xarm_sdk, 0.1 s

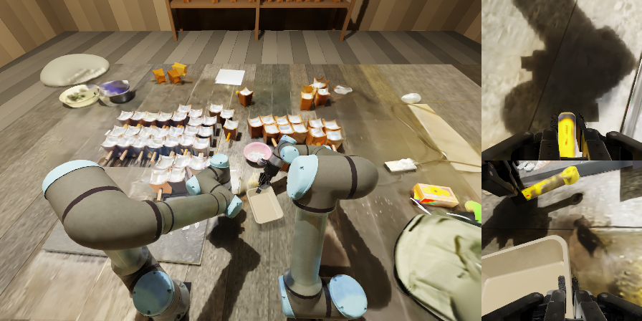R 497 -59 46, -44 46 -77, 89 16 -42, 7. L 373 105 57, -18 -4 -98, -23 97 0, 22. Camera -114 22 978, 66 1 -75, 1 -100 -1
right.set_servo_cartesian([497.3, -58.9, 46.4, -151.4, -29.1, 85.3])
right.set_gripper_position(72)
left.set_servo_cartesian([373.3, 105.0, 57.4, 179.9, -10.9, -166.5])
left.set_gripper_position(209)

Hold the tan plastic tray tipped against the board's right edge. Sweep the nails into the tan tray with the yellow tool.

right.set_servo_cartesian([483.0, -34.2, 57.8, -155.0, -20.6, 84.2])
left.set_servo_cartesian([351.8, 159.7, 75.6, 179.8, -11.0, -169.9])
left.set_gripper_position(2)
